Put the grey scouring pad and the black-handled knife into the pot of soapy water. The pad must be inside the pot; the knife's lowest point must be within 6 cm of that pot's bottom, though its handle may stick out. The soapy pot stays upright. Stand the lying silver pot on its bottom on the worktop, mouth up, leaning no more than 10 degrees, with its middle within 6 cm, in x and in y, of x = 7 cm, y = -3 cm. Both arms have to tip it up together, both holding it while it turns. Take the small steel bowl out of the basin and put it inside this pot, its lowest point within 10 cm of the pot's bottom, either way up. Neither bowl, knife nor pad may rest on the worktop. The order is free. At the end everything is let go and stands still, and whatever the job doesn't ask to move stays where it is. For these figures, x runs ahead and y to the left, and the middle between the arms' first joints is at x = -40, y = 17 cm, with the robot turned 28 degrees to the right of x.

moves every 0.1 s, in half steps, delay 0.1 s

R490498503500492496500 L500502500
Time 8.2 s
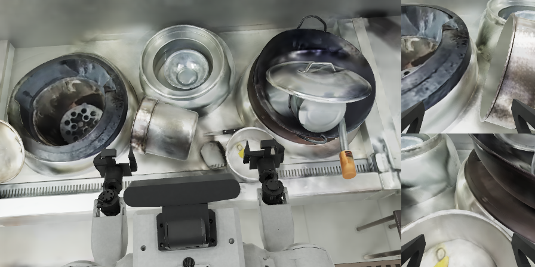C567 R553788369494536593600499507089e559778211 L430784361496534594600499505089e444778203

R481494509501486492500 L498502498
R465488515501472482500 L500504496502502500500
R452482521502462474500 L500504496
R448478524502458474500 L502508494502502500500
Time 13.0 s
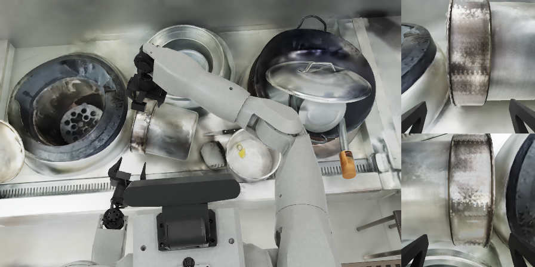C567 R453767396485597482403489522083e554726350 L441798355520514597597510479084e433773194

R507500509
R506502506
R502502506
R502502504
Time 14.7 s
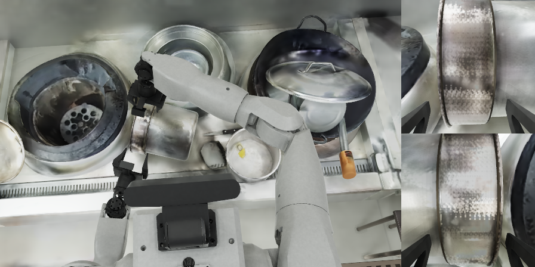C567 R453778396486597483403490523077e554723351 L443799364523514596596511476077e432777204

R498510500 L505500518
R498512498 L503498516
R496510496498500500460 L501496510502500498460
R498508496498500500460e500492504 L502498504502500498460
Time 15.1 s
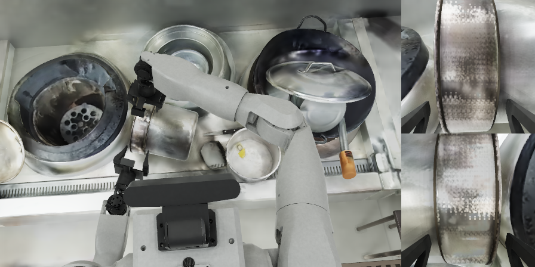C567 R452779396486597483403490524070e555722352 L444799366523514596596511476071e432778205

R496506498500500502460e502492504 L502500502500500500460
R496506498500500500460 L500500502500500500460
R496506496500500500460 L500500502500500500460
R496506496500500502460 L500498502500500500460
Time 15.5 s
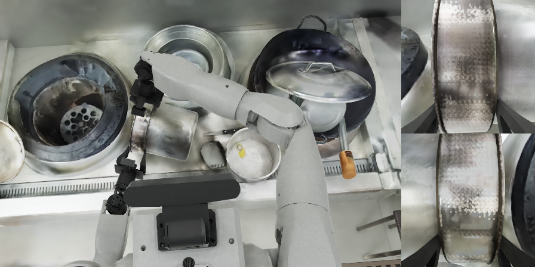C567 R453779397486597483403490524057e555721352 L444800366523514596596511475056e432778206

R496506496
R498506498
R496506498
R496506498
R494506496
R496506496
R496506496
R496506498
R500496494502502506490 L500488500502500506490
R505484492503502512490 L500476498503500510490
R513466487504502524490 L500458496506500521490
R517452483506502533490 L497440492508500529490
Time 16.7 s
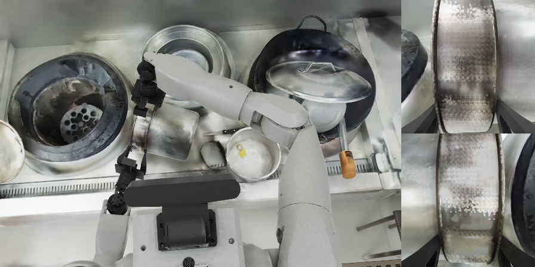C567 R455776396481597485404484524057e562721351 L445797366523515596595516475057e430778205

R522450478507502539490 L499436488511502537490
R530454476509504539490 L501438488513504539490
R536462475509504539490 L507444486513504539490
R540470475507502541490 L509450487513504539490
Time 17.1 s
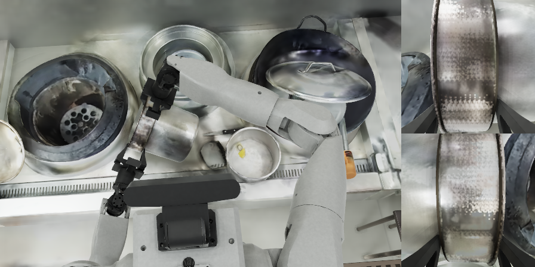C567 R459769393458591492411461523057e578723347 L444788364520514597588540476057e425776203

R540478475507502541490 L511456485513504539490
R540484473509502541490 L513462485513504539490
R538492473509504539490 L513466483513504539490
R540498473509504539490 L515472483513504537490
